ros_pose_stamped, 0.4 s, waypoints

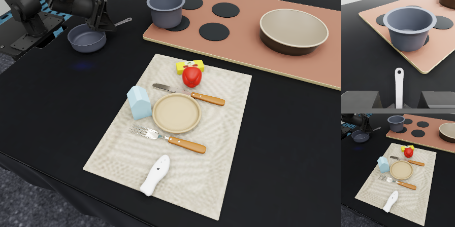R 275 82 32, 52 68 -51, 79 -62 -1, 14. Camera 731 -447 468, -25 52 -82, 92 40 -2
pose: {position: {x: 0.2751, y: 0.0821, z: 0.0321}, orientation: {x: -0.784, y: -0.377, z: -0.441, w: 0.221}}
gripper: {position: 0.0138}

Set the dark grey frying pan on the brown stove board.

pose: {position: {x: 0.3182, y: 0.0968, z: 0.1288}, orientation: {x: -0.782, y: -0.370, z: -0.456, w: 0.208}}
gripper: {position: 0.0000}
